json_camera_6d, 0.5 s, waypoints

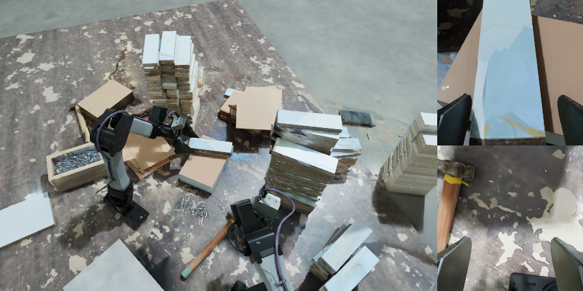R 122 278 915, 29 0 96, 89 37 -27, 69. L -107 -9 1249, 97 25 6, -17 79 -59, 77. Camera 1103, 1 -59 -81
{"right": {"position": [0.122, 0.278, 0.915], "rotation": [0.355, -0.929, -0.102, 0.889, 0.369, -0.270], "gripper": 0.069}, "left": {"position": [-0.107, -0.009, 1.249], "rotation": [0.195, -0.564, -0.802, -0.168, 0.787, -0.594], "gripper": 0.077}}

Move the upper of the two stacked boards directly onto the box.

{"right": {"position": [0.123, 0.278, 0.915], "rotation": [0.355, -0.929, -0.103, 0.889, 0.369, -0.269], "gripper": 0.070}, "left": {"position": [-0.110, -0.006, 1.247], "rotation": [0.214, -0.597, -0.773, -0.158, 0.760, -0.630], "gripper": 0.076}}
